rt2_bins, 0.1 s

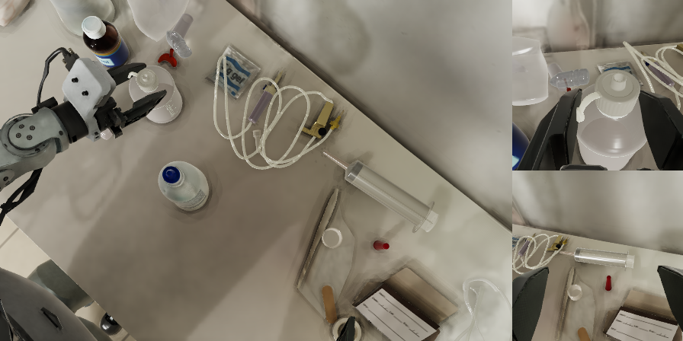R 253 -252 191, 86 44 -28, 42 -90 -12, 79. L 288 172 93, 93 -16 -34, -17 -99 1, 42. Camera 225 -96 746, 11 12 -99, 69 -73 -1

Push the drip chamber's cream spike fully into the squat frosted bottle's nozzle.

0 136 146 131 137 133 135 40 129 127 133 128 126 127 124
